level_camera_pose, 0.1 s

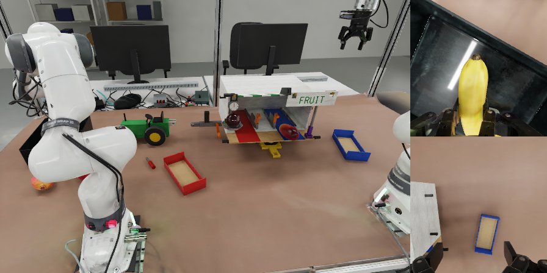R 724 256 1226, -2 100 -5, 100 3 7, 84. L -727 631 1053, -1 100 0, 63 1 -77, 29. Camera 723, 0 53 85, 100 -1 0
R681564556498600495600503507084 L318658513499600500563501423029

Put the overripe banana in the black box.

L318658513500600501563501422006
